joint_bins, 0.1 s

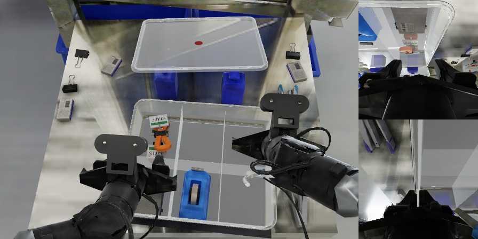R joints 39 90 -47 -43 35 76, 316 -153 66, 56 -4 -83, 8 100 0, 3. L joints -64 81 -41 61 46 -101, 255 103 102, 74 -3 -67, 5 100 2, 61. Camera 7 -14 705, 49 6 -87, 4 -100 -5

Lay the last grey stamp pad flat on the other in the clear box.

128 124 125 131 132 123 95 157 127 125 106 114 167 208
